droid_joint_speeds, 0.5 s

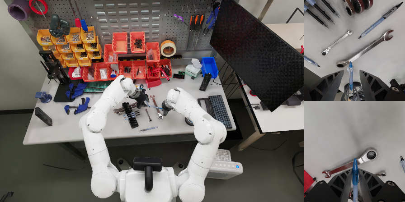R joints 48 -75 -63 -84 -91 -24 -40, 533 -68 104, 25 21 -95, -96 20 -20, 11. L joints -31 -70 47 -60 110 2 64, 555 40 128, 9 -48 -87, 96 -19 21, 28. Camera -103 -26 1216, 53 3 -85, 6 -100 0

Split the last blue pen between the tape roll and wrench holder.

[0.00, 0.00, 0.00, 0.00, 0.00, 0.00, 0.00, 1.00, 0.06, -0.04, 0.00, -0.05, 0.00, -0.02, -0.12, 0.71]
